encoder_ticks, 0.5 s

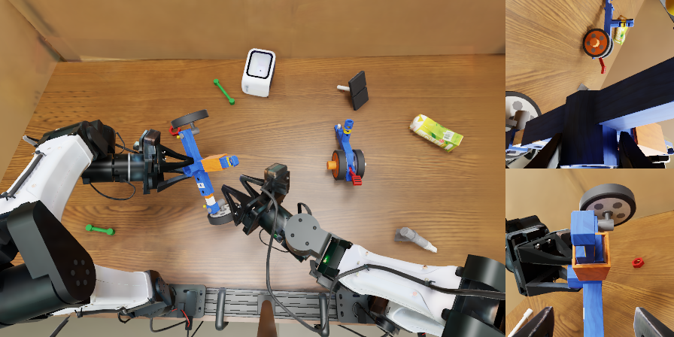R joints 60 81 20 56 12 35, 226 72 213, 66 75 -6, 61 -58 -54, 52. L joints 19 93 62 -73 63 -4, 272 185 195, 18 -89 -42, 42 -32 85, 33. Camera 42 6 748, 38 5 -92, 2 -100 -5
2731,2974,2277,2684,2181,2447,52,2270,3107,2748,1215,2770,2002,33

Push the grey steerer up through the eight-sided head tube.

2731,2936,2258,2696,2205,2440,53,2270,3107,2748,1214,2770,2003,12
